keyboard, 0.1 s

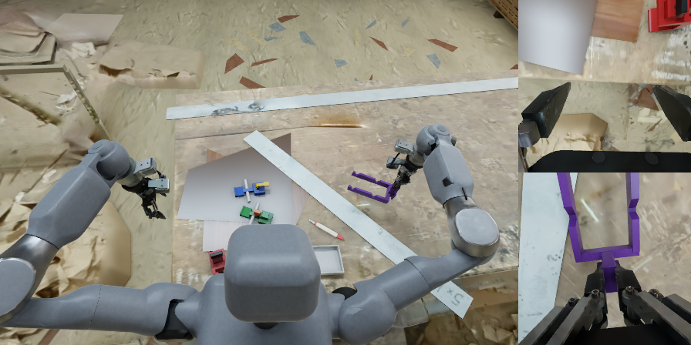R 580 975 619, -1 100 1, 40 0 92, 14. L -307 885 467, 26 97 4, 17 0 -99, 88. Camera 1141, 2 82 57, 100 -2 0

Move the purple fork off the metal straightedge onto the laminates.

R> a12 r1 s5 q2 x14
